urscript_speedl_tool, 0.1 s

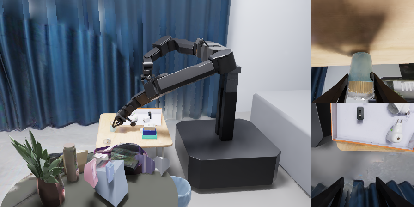R -54 620 2053, 1 100 0, -99 1 -11, 52. L -269 776 1726, -67 74 1, -1 0 -100, 40. Camera 824, 0 34 94, 100 0 0

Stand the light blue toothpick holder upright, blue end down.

speedl(in_tool([0.000, 0.000, 0.000, 0.00, 0.00, 0.00]), a=5) # right
rq_move(119) # right
speedl(in_tool([0.003, 0.000, -0.002, 0.00, 0.00, 0.00]), a=5) # left
rq_move(255) # left
